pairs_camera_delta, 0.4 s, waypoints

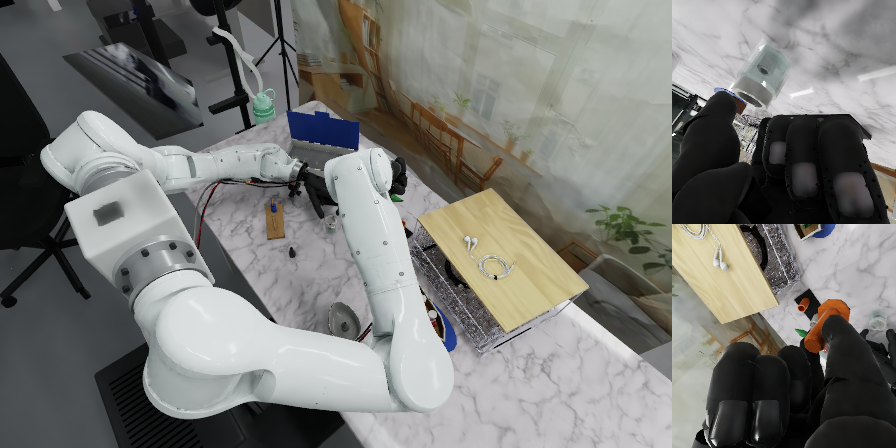R 103 -57 840, -15 55 82, -61 60 -52, 14, tips 7 -129 190, 20 -144 183, 11 -119 114, 15 -111 103, 21 -115 96. L -19 -31 1144, 17 99 1, 96 -17 23, 37, tips -33 132 202, -25 169 202, -11 118 119, -7 114 105, 2 117 92. Camera 964, 0 -60 -80

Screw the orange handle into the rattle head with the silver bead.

R: position x=+9 y=-1 z=-15 rotation rx=-4.3 ry=+1.5 rz=-17.4 grip=-14 thumb thumb_x=+0 thumb_y=+0 thumb_z=+0 index index_x=+0 index_y=+0 index_z=+0 ring ring_x=+0 ring_y=+0 ring_z=+0 little little_x=+0 little_y=+0 little_z=+0 | L: position x=+0 y=+0 z=-1 rotation rx=-0.2 ry=-0.1 rz=-0.3 grip=+3 thumb thumb_x=+0 thumb_y=+0 thumb_z=+0 index index_x=+0 index_y=+0 index_z=+0 little little_x=+0 little_y=+0 little_z=+0
